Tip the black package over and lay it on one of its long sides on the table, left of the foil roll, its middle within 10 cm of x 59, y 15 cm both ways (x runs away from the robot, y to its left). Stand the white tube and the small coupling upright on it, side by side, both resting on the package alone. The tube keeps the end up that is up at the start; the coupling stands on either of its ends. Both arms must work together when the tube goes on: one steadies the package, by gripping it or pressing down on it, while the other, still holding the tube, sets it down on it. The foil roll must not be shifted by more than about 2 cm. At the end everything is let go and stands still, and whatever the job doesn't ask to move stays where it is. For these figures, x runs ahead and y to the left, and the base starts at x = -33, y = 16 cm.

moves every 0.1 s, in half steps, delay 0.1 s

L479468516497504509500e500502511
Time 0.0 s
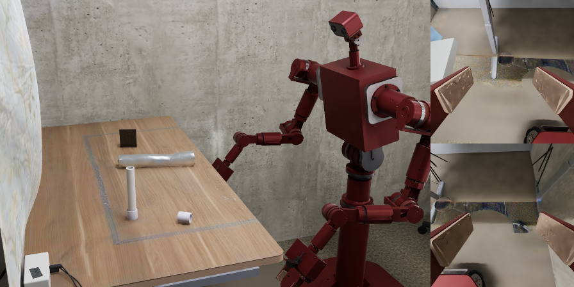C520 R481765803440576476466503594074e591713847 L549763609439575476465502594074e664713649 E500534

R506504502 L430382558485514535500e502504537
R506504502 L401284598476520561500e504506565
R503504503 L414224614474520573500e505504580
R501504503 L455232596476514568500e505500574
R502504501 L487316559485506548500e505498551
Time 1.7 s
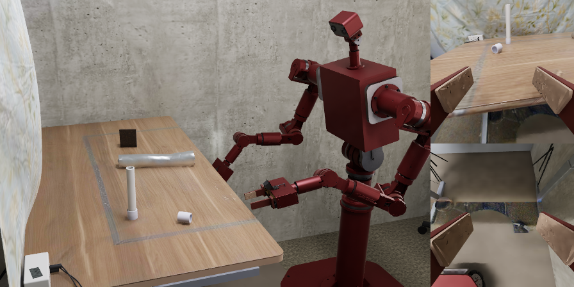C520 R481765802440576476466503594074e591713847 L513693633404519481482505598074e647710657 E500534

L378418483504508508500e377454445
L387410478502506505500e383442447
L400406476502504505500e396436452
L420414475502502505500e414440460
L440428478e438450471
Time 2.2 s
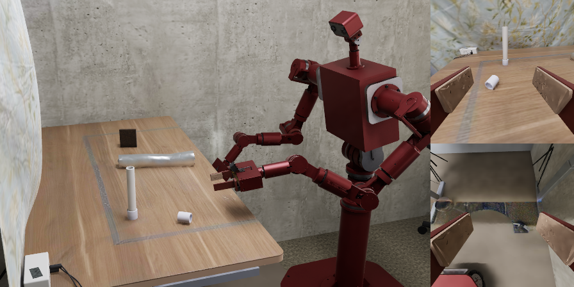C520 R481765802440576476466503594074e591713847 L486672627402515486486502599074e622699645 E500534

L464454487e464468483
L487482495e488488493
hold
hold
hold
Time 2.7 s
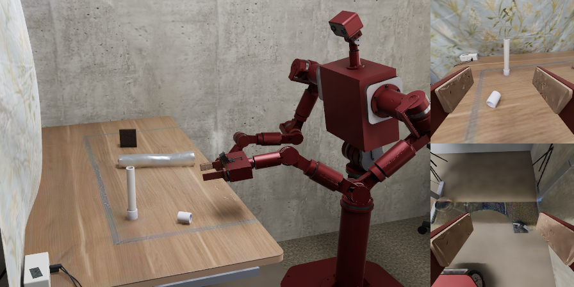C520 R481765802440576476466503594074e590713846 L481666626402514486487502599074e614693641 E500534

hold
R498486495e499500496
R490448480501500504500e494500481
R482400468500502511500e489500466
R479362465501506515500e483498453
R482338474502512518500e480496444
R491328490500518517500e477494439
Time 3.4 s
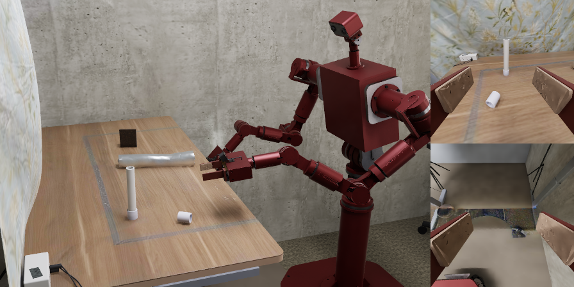C520 R477738797432570480471499596074e588713838 L481666626402514487487502599074e614693642 E500534

R504336508496522516500e480492442
R514358520495524515500e485490448
R518394521494522511500e489492460
R514438516494514506500e492494476
R504476506e499498491
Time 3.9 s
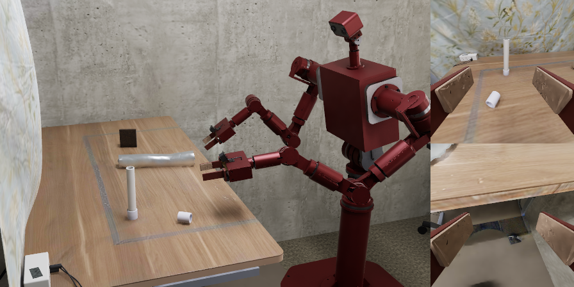C520 R480704800421561491489501599074e584711826 L481666626402514487487502599074e614693642 E500534

hold
hold
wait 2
R459472496500504506500e478488467
R380412480499510521500e437452392
R338368455498508529500e417414345
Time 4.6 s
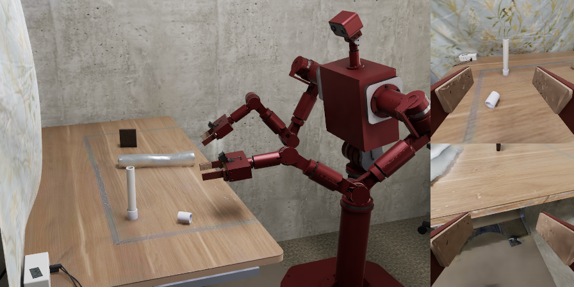C520 R468697800417556495494500600074e580707818 L480666627402514487487502599074e614693642 E500534

R380388445499502521500e439418374
R453448466499500510500e475460444
R493488491
hold
hold
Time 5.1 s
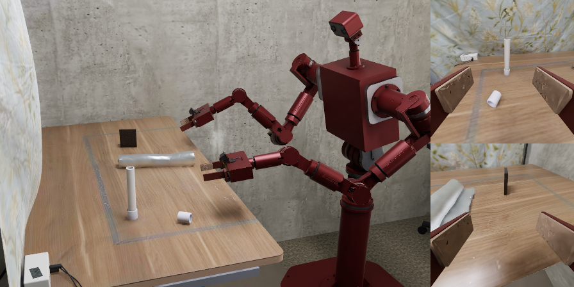C520 R453682790412547494493501600074e570696799 L481666625402514486486502599074e614693641 E500534

hold
B505499499
B510497499
B514496500
B518495500
B519494500
B519494500
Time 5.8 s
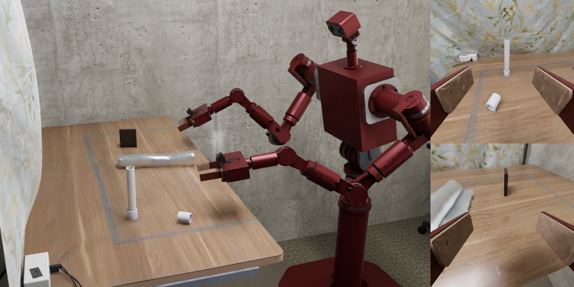C520 R449682790412547494494501600074e566696799 L477666625402514486486502599074e611693641 E500534

B519494500
B519494500
B518494500
B518494500
B518494500
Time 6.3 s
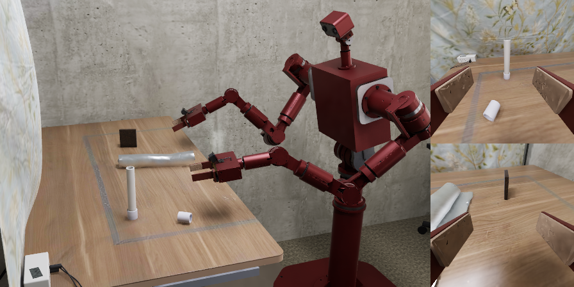C520 R443682790412547494494501600074e560696798 L471666625402514486486502599074e605693640 E500534

B519494500
B519495500
B519495500
B519494500
B519494500
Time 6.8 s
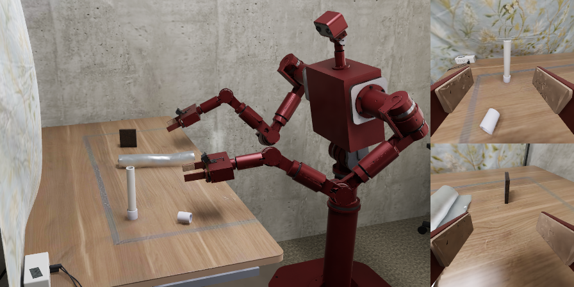C520 R437682789412547494494501600074e554696798 L465666624402514486486502599074e598693640 E500534

B519494500
B519494500
B519494500
B518494500
B518494500
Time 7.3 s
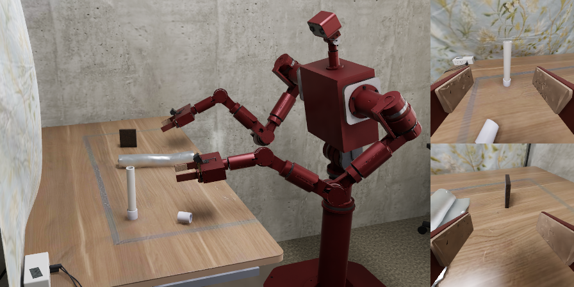C520 R431682789412547494494501600074e548696797 L459666623402514486486502599074e592693639 E500534

B518494500
B519494500
B519494500
B519494500
B519494500
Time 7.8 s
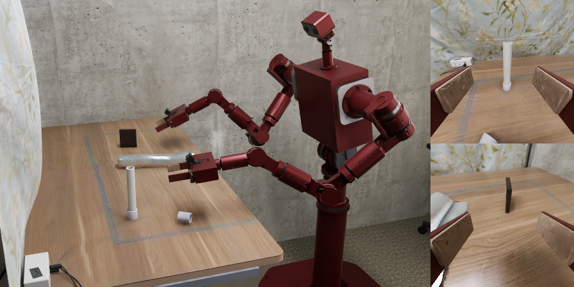C520 R425682788412547494494501600074e542696797 L453666623402514486486502599074e586693639 E500534

B519494500
B519495499
B519495500
B519495500
B519494500
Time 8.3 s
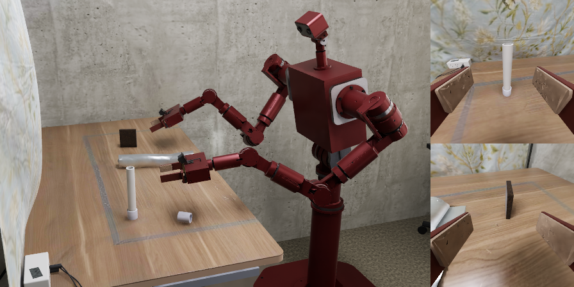C520 R419682788412547494494501600074e536696796 L447666622402514486486502599074e580693638 E500534

B518494500
B518494500
B518494500
B514495500
B509497500
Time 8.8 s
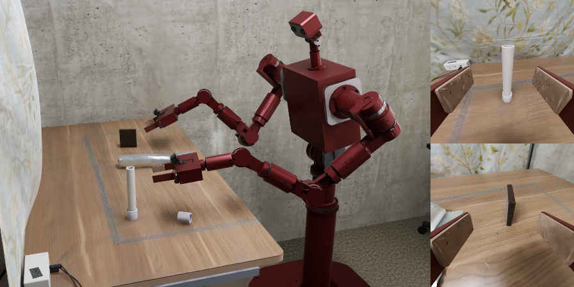C520 R413682787412547494494501600074e531696795 L441666622402514486486502599074e575693638 E500534

B505498500
hold
hold
hold
hold
R492506504501502498480 L489504502501502503487
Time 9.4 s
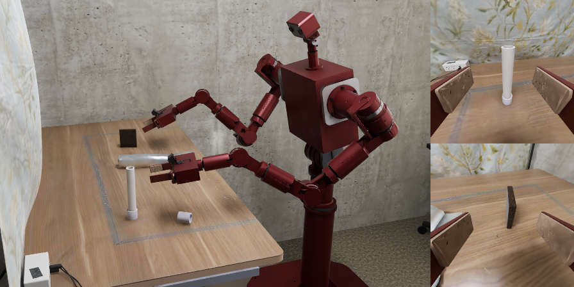C520 R412682787412547494494501600074e528696796 L440666622402514486486502599074e573692638 E500534

R485514507501502498480 L477508504501502503487
R482516508500500500493e483512534 L473508503
R484514509e483514541 L478506503
R484514509 L478506503
R483514507502502501500 L476506502
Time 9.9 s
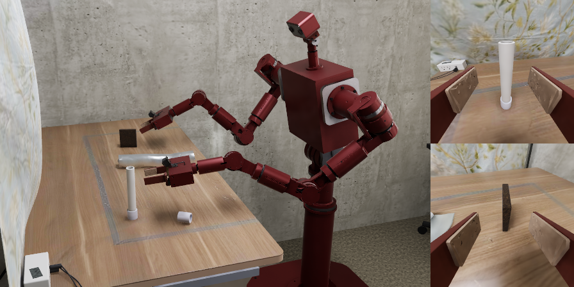C520 R407686790412547495495500600056e525698801 L434669622402514487487501599062e570690638 E500534

R483512505 L478504503e489486490
R483510505e486504522 L480504501e490486488
R486510503e485504524 L481504500
R488510504 L483504500
R489508502 L485504501
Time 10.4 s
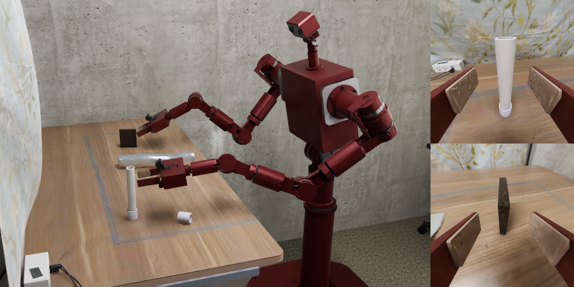C520 R404690790412548496495499600056e523698805 L429671622402514487487501599062e567687638 E500534

R490506503 L487502502
R490506503 L489502500
R490506503 L489502500
R493506502 L489502500e496490488
R494504500 L491500501e497490486
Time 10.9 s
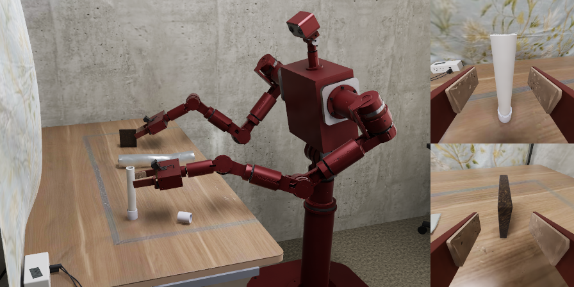C520 R402691790412548496495499600056e523698805 L426671623402514488488500599062e565685638 E500534

R494504500 L492500497
R494502500 L492500497
R494502500 L492500499
R496502501 L494500500
R496502501 L496500501
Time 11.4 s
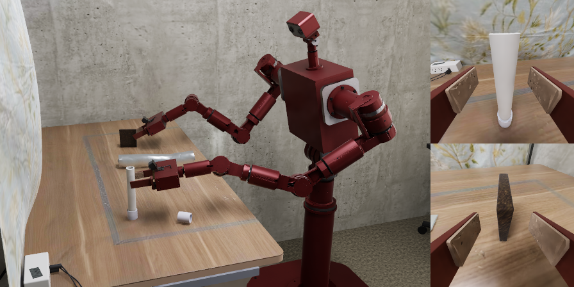C520 R400692790412548496495499600056e522698806 L424672622402514487487501599062e564684637 E500534

R496502501 L496502501
R496502501 L494500500
R496502499 L494500500e498492489
R496502501 L496500501e498494489
R496502501 L496500499
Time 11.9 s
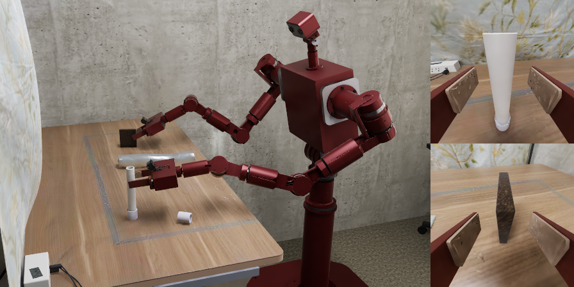C520 R399693790412548496495499600056e521698806 L422672623402514488488500599062e563682636 E500534

R496502501 L496500501
L496500501
R498502499 L494500500
R496502501 L494500500
R496502501
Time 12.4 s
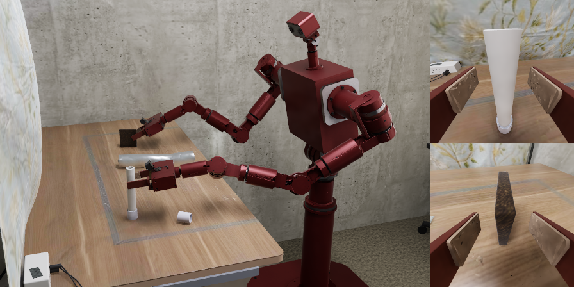C520 R398693791412548496495499600056e521698806 L421672622402514487487501599062e563682636 E500534

hold
hold
hold
hold
R500500500500502500460 L500500500500500500460
R500500500500502500460 L500500500500500500460
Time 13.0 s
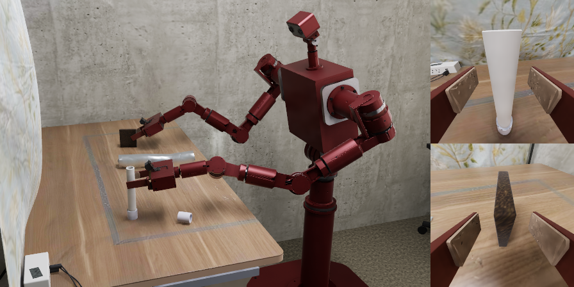C520 R398693791412548496496499600032e521697806 L421672622402514487487501599037e562681636 E500534

R500500500500500500469 L500500500500500500463
R500500500500500500480 L500502500500500500472
R500500500500500500493 L500500500500500500473
R500500500500500500493 L500500500500500500473
R500500500500500500494
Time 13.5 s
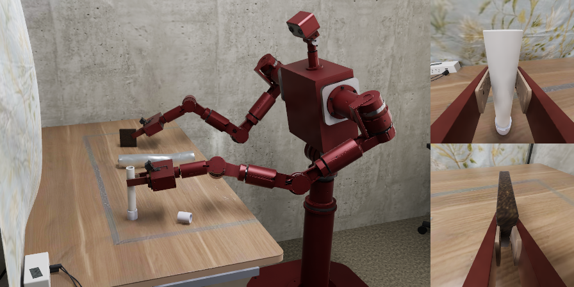C520 R398693791412548496496499600008e520697806 L421672622402514487487501599027e562681636 E500534

R500494500 L500488500
R500486500 L500476500
R500484500 L498470499
R500482500 L498472499
R500488500 L500480500
R500484500 L500480500
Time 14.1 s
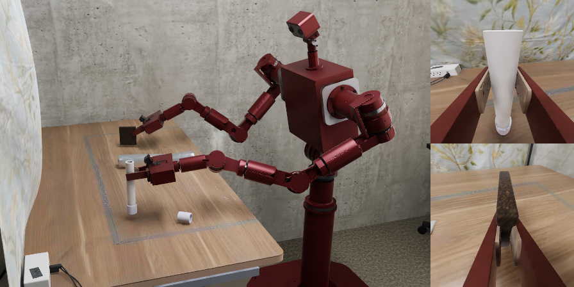C520 R397690791412548496496500600007e519696805 L421666622402514487487500599027e561679635 E500534

R499476502 L500474500
R499470502 L500470500
R500472500 L500472500
R500482500 L500484500e499490485
R499492502 L500496500e501494485
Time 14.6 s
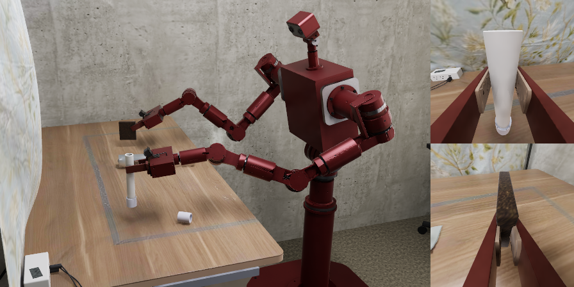C520 R397684791412548497496500600007e516694805 L421660622402514487487500599027e560677633 E500534

R500496500
R500494500
R500494500
R500494500
R500496500
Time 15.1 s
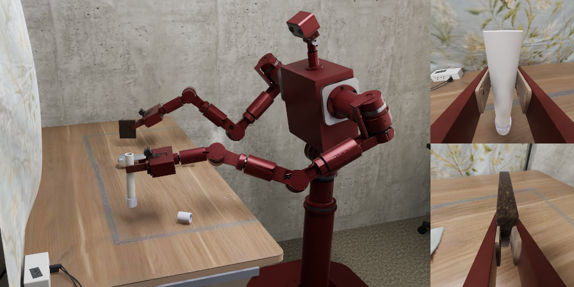C520 R397683791412548497496500600007e516693804 L421661622402514487487501599027e560676632 E500534

R499496502
R500494500
R500494500
R500494500
R500496500
